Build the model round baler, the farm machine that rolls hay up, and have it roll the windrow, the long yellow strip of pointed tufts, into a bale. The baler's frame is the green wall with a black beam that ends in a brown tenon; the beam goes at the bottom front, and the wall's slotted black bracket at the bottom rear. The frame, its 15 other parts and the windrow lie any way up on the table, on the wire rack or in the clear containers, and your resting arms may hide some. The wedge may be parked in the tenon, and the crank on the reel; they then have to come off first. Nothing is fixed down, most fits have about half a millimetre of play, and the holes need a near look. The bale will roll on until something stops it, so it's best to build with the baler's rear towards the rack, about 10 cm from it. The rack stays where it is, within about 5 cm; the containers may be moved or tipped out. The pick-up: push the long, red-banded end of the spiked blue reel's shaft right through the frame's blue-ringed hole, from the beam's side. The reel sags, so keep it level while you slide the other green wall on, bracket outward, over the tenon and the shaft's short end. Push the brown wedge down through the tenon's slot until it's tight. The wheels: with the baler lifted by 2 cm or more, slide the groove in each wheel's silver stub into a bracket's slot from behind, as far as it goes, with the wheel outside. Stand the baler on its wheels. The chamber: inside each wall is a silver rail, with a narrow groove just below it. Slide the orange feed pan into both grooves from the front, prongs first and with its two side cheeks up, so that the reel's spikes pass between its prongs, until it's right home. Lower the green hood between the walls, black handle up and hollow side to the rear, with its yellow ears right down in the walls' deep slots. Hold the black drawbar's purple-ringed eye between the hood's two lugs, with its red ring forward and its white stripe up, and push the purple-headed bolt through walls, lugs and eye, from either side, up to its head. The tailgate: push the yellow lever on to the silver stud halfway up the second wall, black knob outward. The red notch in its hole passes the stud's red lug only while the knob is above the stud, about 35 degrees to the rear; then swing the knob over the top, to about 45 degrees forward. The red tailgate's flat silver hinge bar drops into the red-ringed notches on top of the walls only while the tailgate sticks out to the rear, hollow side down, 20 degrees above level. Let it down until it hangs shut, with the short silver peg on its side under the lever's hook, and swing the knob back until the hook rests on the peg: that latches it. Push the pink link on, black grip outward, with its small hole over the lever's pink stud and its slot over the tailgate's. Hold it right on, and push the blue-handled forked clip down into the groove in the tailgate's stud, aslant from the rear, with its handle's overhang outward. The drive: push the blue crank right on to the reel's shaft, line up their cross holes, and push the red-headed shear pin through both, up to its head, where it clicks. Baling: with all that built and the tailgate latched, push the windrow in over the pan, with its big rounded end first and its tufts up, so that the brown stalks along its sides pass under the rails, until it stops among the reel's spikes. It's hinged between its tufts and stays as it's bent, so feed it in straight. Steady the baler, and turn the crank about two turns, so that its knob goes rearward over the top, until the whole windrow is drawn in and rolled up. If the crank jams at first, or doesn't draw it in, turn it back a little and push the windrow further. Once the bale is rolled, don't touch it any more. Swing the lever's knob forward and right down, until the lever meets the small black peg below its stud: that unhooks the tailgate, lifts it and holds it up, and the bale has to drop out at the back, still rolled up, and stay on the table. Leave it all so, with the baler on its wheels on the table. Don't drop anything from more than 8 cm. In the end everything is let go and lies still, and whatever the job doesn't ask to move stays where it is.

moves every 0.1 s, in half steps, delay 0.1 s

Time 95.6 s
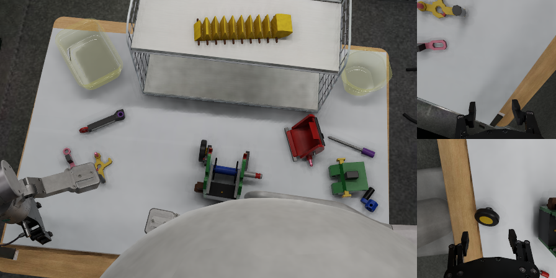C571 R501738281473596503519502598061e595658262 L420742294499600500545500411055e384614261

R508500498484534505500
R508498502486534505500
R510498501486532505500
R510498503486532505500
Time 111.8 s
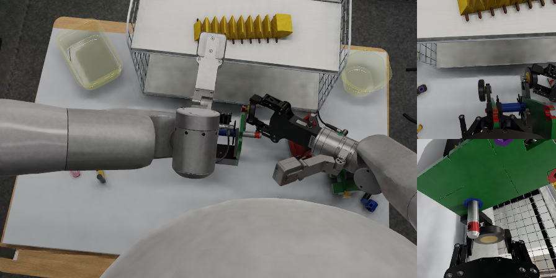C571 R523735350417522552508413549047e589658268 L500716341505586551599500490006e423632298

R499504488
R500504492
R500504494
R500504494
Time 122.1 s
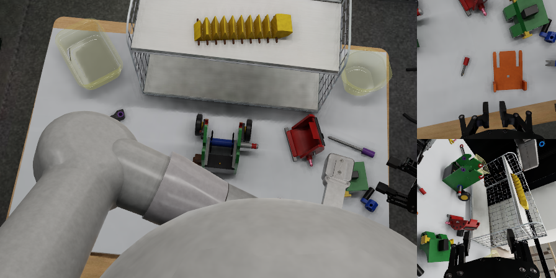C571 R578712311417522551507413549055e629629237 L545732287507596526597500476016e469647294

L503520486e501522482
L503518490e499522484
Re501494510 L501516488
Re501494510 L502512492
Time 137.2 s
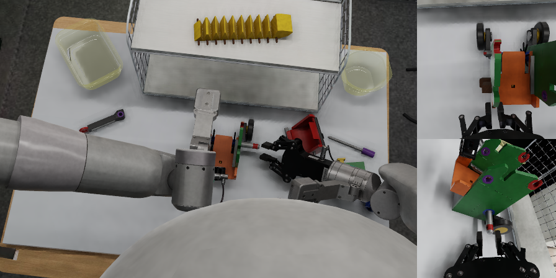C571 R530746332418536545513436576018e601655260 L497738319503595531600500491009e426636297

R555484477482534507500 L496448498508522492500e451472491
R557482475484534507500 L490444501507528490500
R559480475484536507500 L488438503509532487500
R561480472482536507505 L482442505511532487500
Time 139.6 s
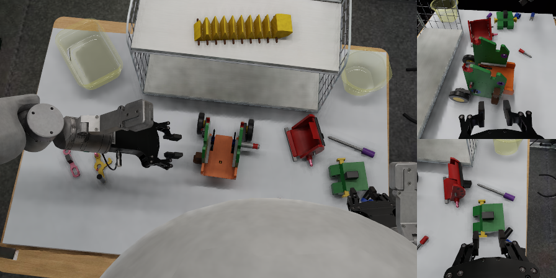C571 R574733307492571570600503508029e629633228 L486731328584554505507499400029e405631286

R506500504 L506536496502510496500
R506500504 L506528496502506498500e524536497
R506500504 L506526494502508496500
R506500502 L508526496502508496500
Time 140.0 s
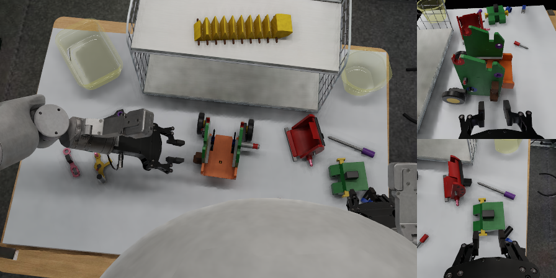C571 R574733307492571570600502508029e629633227 L487738328585552499498502400029e413640287

R504500502 L506524496500506498500
R504500502 L506518496500506498500
L506516494
L506516496500504498500
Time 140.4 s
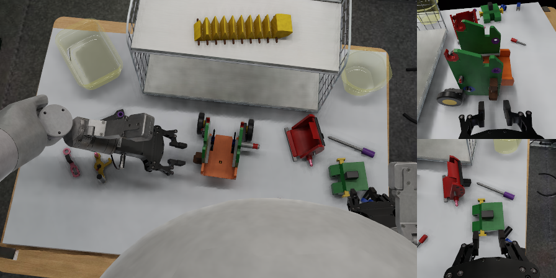C571 R574733307493571570600502508029e629633227 L488742328586550496493503400029e418645287

L506514496502504498500
L506514496502504498500
L504510494
L504506496
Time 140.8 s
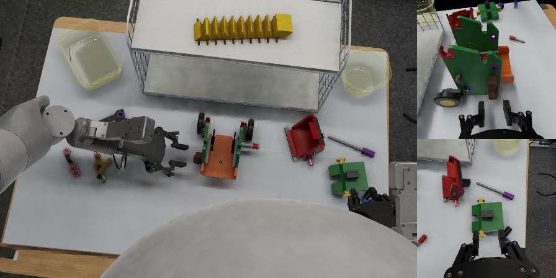C571 R574733307493571570600502508029e629633227 L488744328587550494491505401029e422648287

L504502496
L504502496
L504502496
L504502496
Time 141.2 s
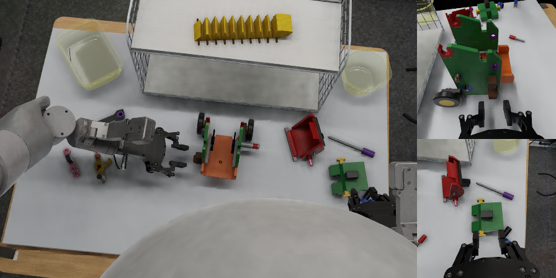C571 R575733307493571570600502508029e629633227 L488745328587550494491505401029e423649287

hold
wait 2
R498508508 L508504500500504500500
R497518518 L518510501500508500500
R491524525 L528514502
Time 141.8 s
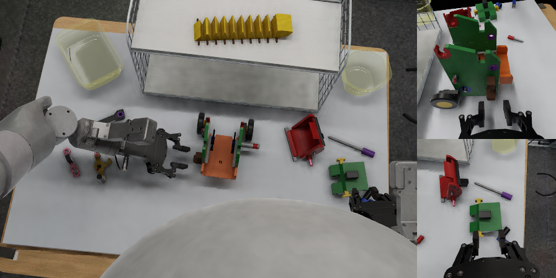C571 R575735308494571570600501508029e629634228 L489746327587549492488504401029e424650287

R490526527502502502500 L528516500
R490526529 L522512497
R490528531 L518510497
R492526529 L510506501500500500477
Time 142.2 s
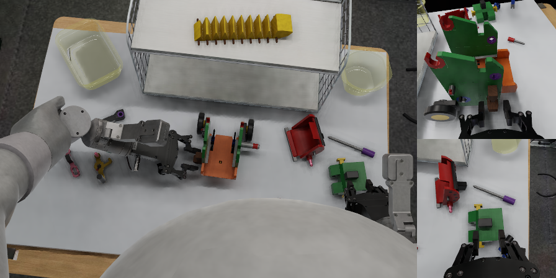C571 R575740313494571570600501507029e626639231 L495748327587549491487504401029e430654287

R492524527 L504504502500500500477
R491518521 L500500502500500500485
R491514519 L498500500500500500492
R492510508500500500480 L498500500500500500491
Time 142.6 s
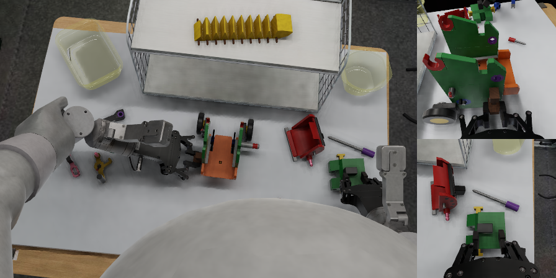C571 R574744318494571570600501507029e624643233 L495749327587549491487504401016e432655287

R494504504500500500480 L500500500500500500491
R494500500500500502486
hold
hold
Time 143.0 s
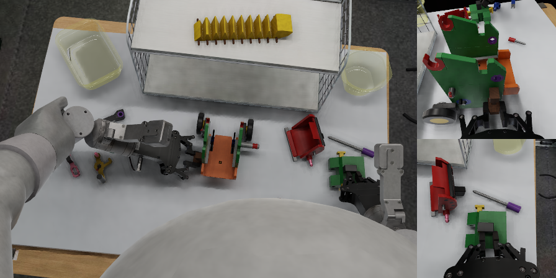C571 R574745319494571570600502507010e623644234 L495749327587549490487504401016e432655287

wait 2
R498490500
R498482500
R502476500
R504476500
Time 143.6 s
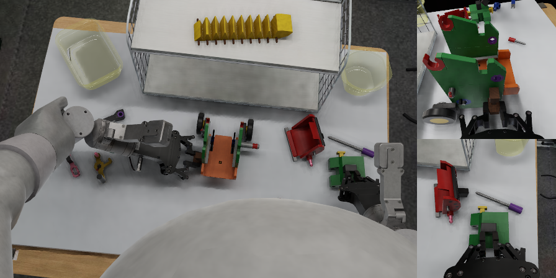C571 R573743319493571570600503507010e624643233 L495749327587549490487504401016e432655287

R504478500
R504482500
R504486502
R504486502
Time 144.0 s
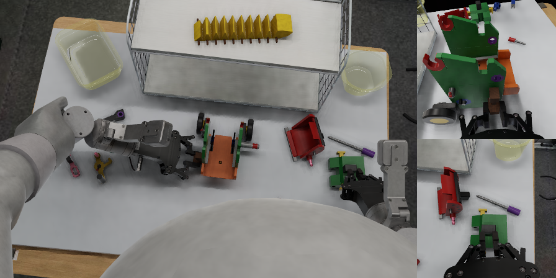C571 R573739319493571571600503507010e625641233 L495749327587549490487504401016e432655287

R504486500
R504486500
R504490500
R502496502
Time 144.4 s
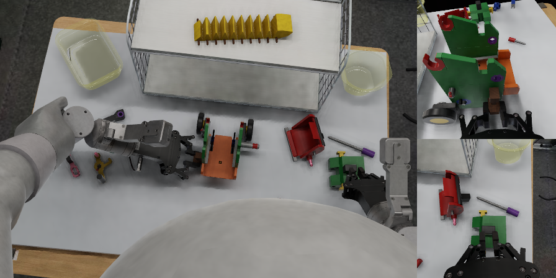C571 R573737319493571571600503507010e626639232 L495749327587549490487504401016e432655287

R502498500
hold
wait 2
R502500500500500498521
R502500500500500498521
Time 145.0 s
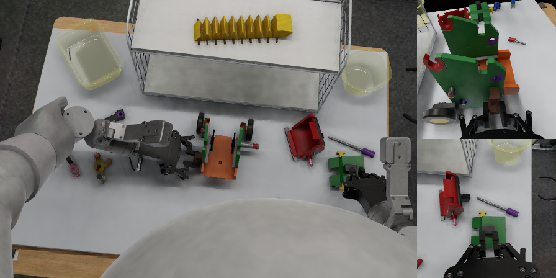C571 R573737319494571570600502507013e626639232 L495749327587549490487504401016e432655287

R500500500500498500514
hold
hold
hold
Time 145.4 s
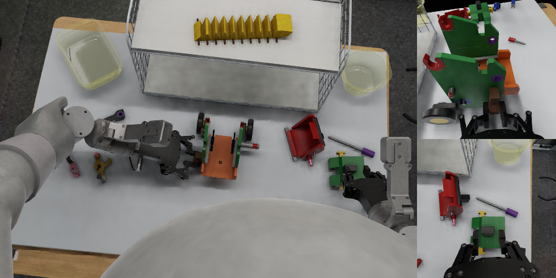C571 R573736319494571570600502507030e626639233 L495749327587549490487504401016e432655287

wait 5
R500490498484502499500
R500482498470504500500
R499460510470506500500
R499458510470506498500
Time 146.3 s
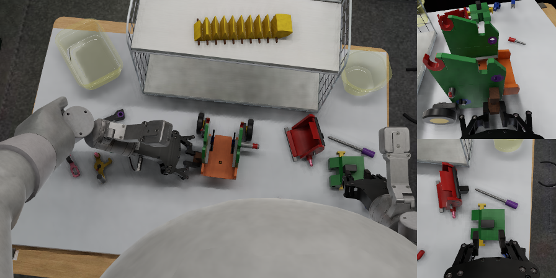C571 R574736317495581558600502505030e627637234 L495749327587549490487504401016e432655287

R497462510470504500500
R495468512470504500500
R495482514470504500500
R495496518470504500500
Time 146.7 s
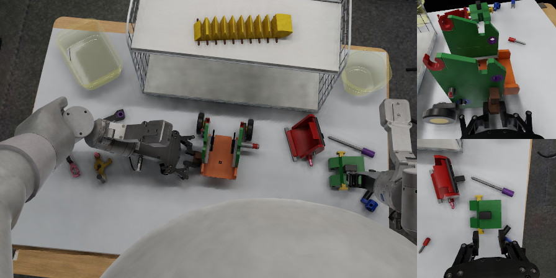C571 R574731316498593536600502501030e626635239 L495749327587549490487504401016e432655287

R495498516484502499500
R493494516
R496498504
hold
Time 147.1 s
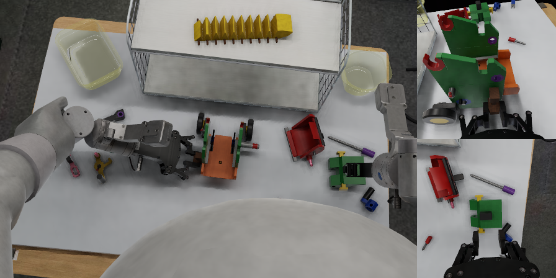C571 R573730318499596526600501499030e624638245 L495749327587549490487504401016e432655287

hold
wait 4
R500512502
R498524506
R496534506
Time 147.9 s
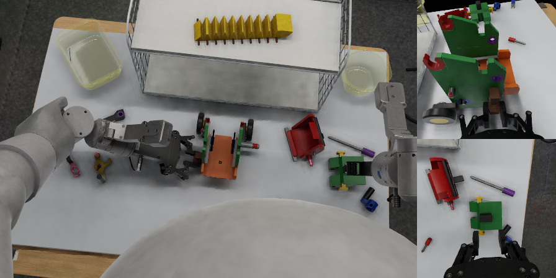C571 R574731319499596527600501499030e623638245 L495749327587549490487504401016e432655287

R494538506
R496540506498502502500
R494540506
R496538504
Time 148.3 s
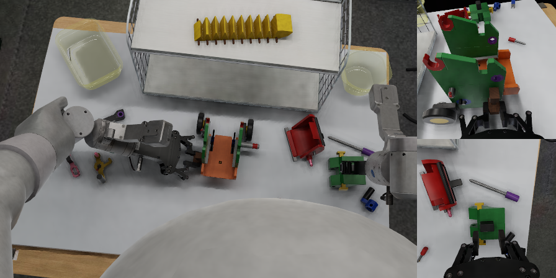C571 R573738321499596526600502499030e621642247 L495749327587549490487504401016e432655287

R494536504
R496530502
R498524502
R498514500500500500480
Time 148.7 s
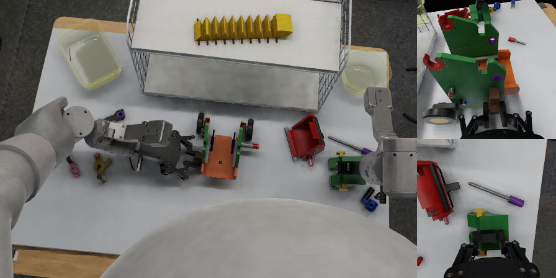C571 R573744322499596526600502498030e619644249 L495749327587549490487504401016e432655287

R498508498500500500480
R498504496500500500486
R500504496500500500487
R500504496500500500487
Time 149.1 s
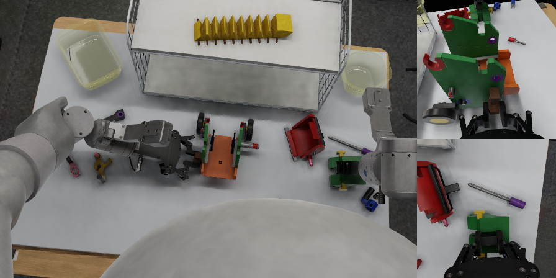C571 R573745323499596527600502498023e618645249 L495749327587549490487504401016e432655287

R500504496500500500487
R500494496
R500486496
R500462496
R502442500
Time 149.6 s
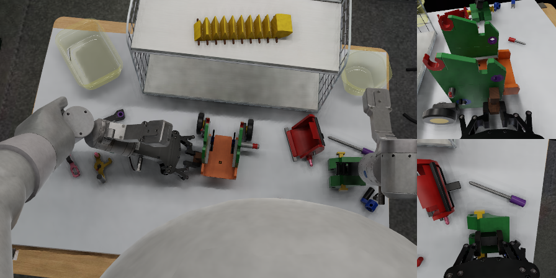C571 R572744322499597526600502498023e619644249 L495749327587549490487504401016e432655287

R502458506e509492489
R502484504e502502492
hold
R498502496
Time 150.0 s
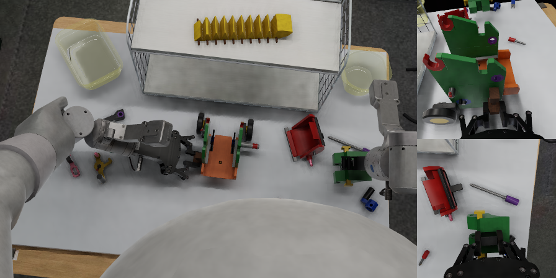C571 R573737322499596527600502498023e620643247 L495749327587549490487504401016e432655287

hold
hold
R490480501500494500490
R480460503500488500490
R467434510502480500490
